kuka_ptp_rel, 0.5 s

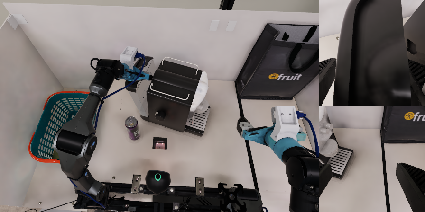R joints -3 41 -68 0 70 -3, 206 -291 493, 79 -2 -62, 1 -100 5, 93. L joints -15 101 -99 -9 56 6, 462 144 386, 55 -27 -79, -31 -95 11, 83. Camera -93 28 1072, 51 2 -86, 5 -100 1

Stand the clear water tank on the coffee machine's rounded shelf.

L: PTP_REL {A1 0.11, A2 -2.13, A3 2.79, A4 -0.16, A5 -0.62, A6 0.25}
L: GRIP(82.5)
